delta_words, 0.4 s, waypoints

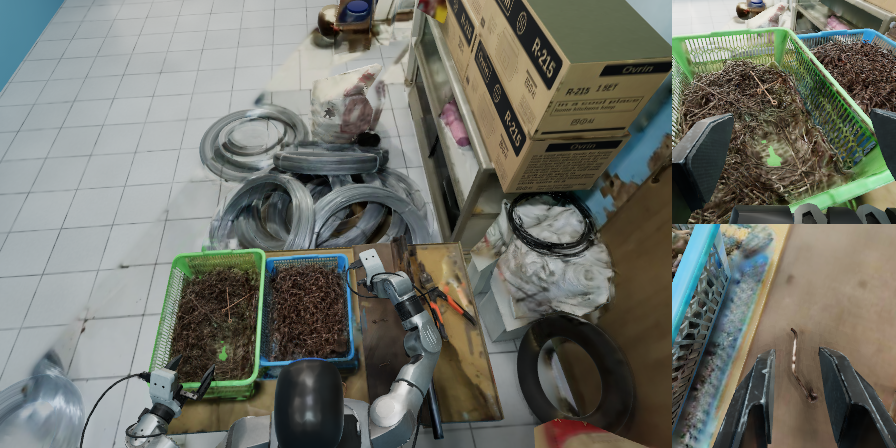R 69 1027 511, -19 84 51, 93 -1 37, 25. L -348 906 243, 31 28 91, 95 -6 -30, 82. Camera 1057, -2 82 57, 100 3 0

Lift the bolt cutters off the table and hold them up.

R left 3 up 33 near 6 tipleft 1 open 3 L right 0
